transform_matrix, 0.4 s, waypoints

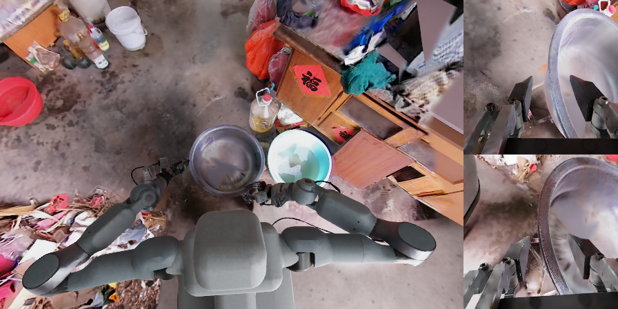R 241 -84 446, 17 71 -69, 86 23 45, 46. L 404 205 462, 64 -40 -66, -8 -89 46, 45. Camera 58 -11 1569, 31 -1 -95, -6 -100 -1
right matrix: -0.479 0.862 0.169 0.241 0.667 0.232 0.708 -0.084 0.571 0.451 -0.686 0.446; gripper: 0.046
left matrix: 0.766 -0.079 0.638 0.404 0.239 -0.886 -0.397 0.205 0.596 0.456 -0.661 0.462; gripper: 0.045

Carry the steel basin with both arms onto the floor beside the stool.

right matrix: -0.478 0.862 0.166 0.244 0.664 0.231 0.711 -0.058 0.574 0.450 -0.684 0.426
left matrix: 0.768 -0.078 0.635 0.413 0.239 -0.886 -0.397 0.189 0.594 0.457 -0.662 0.432
